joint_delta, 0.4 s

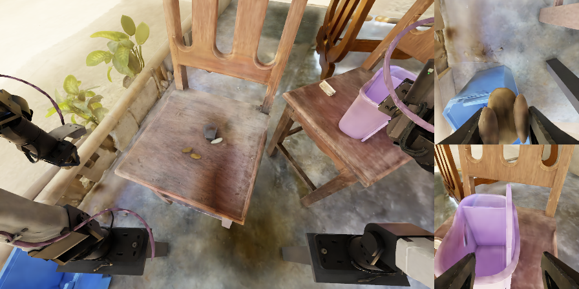R joints 2 56 30 3 46 17, 298 -420 741, 66 -70 -27, -73 -69 1, 52. L joints 39 99 55 -46 0 55, 219 485 544, 1 1 -100, -28 -96 -1, 32. Camera -5 16 1034, 51 3 -86, 3 -100 -2

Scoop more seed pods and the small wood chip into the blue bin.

R500500500500500500501 L806617469669500505494
